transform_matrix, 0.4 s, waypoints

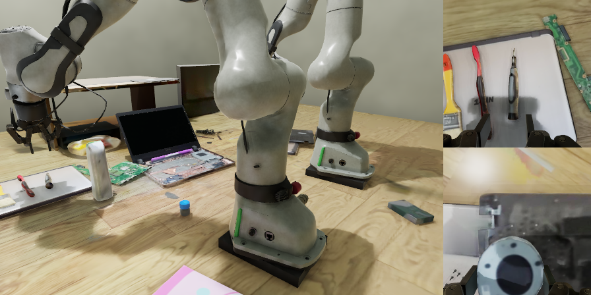R 396 -455 86, 0 0 -100, 38 -92 0, 70. L 662 468 157, 29 -10 -95, -31 -95 0, 42. Camera -290 772 437, 58 -74 -32, -79 -62 0
right matrix: 0.924 0.382 0.001 0.396 0.382 -0.924 -0.003 -0.455 0.000 0.003 -1.000 0.086; gripper: 0.070
left matrix: 0.905 -0.314 0.287 0.662 -0.298 -0.949 -0.100 0.468 0.303 0.005 -0.953 0.157; gripper: 0.042

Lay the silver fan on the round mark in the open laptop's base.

right matrix: 0.993 0.114 0.007 0.432 0.114 -0.993 -0.034 -0.303 0.003 0.034 -0.999 0.101; gripper: 0.030
left matrix: 0.906 -0.313 0.286 0.662 -0.297 -0.950 -0.099 0.468 0.303 0.005 -0.953 0.157; gripper: 0.041
